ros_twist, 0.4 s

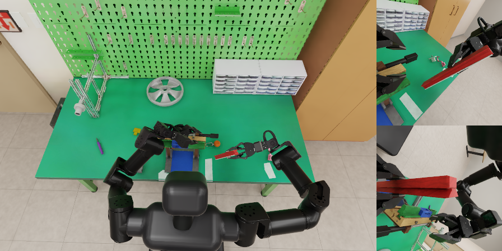R 377 -215 335, -13 92 -37, 88 28 38, 25. L 449 -51 381, 18 -78 -60, -65 36 -67, 48. Camera -151 -29 1428, 54 2 -84, 4 -100 0

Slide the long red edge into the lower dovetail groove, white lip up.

right_twist: {linear: {x: -0.080, y: 0.072, z: 0.095}, angular: {x: 0.53, y: 0.43, z: -0.23}}
right_gripper: {position: 0.011}
left_twist: {linear: {x: -0.081, y: 0.008, z: -0.004}, angular: {x: -0.48, y: 0.47, z: 0.00}}
left_gripper: {position: 0.049}
